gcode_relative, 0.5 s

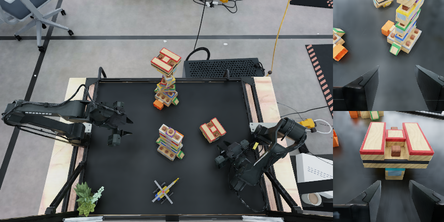R -43 -261 38, 75 45 -48, 51 -86 0, 36. L -4 180 190, -1 -70 -71, -100 1 0, 46. Camera -295 17 1010, 41 0 -91, 0 -100 0

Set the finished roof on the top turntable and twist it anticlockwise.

T1 G91 G1 X0.8 Y-1.5 Z-3.7 A0.2 B-0.4 C-0.8 S36.5
T2 G91 G1 X0.0 Y0.0 Z0.0 A0.0 B0.0 C0.0 S45.9
